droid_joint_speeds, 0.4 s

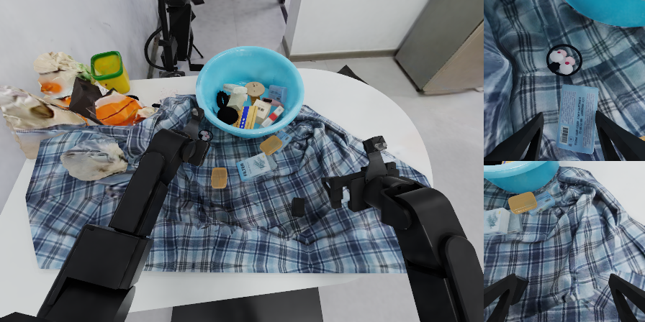R joints 16 15 -1 -123 -17 8 62, 433 -214 125, 68 19 -71, 27 -96 0, 99. L joints 11 -10 -15 90 6 -7 -66, 565 159 37, 51 -9 -86, -36 -92 -12, 56. Torso joints 57. Base. Camera 219 24 568, 50 0 -87, 0 -100 0

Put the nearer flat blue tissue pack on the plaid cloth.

[0.00, 0.00, 0.00, 0.00, 0.00, 0.00, 0.00, 0.01, 0.01, 0.01, -0.01, -0.15, -0.01, 0.00, 0.10, 0.44, 0.000, 0.000, 0.000, 0.000]
